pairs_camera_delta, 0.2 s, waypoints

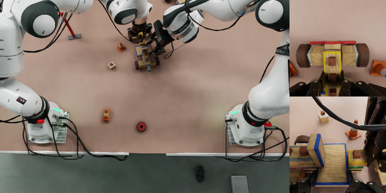R 27 -277 1235, -69 34 63, -22 -94 27, 64. L -23 -347 1233, 4 29 95, 97 -23 3, 31. Camera 1123, 0 -31 -95

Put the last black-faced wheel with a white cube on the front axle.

R: position x=-1 y=-2 z=-2 rotation rx=+0.4 ry=+0.1 rz=-0.1 grip=-40 | L: position x=-2 y=+4 z=+7 rotation rx=-0.3 ry=-0.1 rz=+0.1 grip=-31
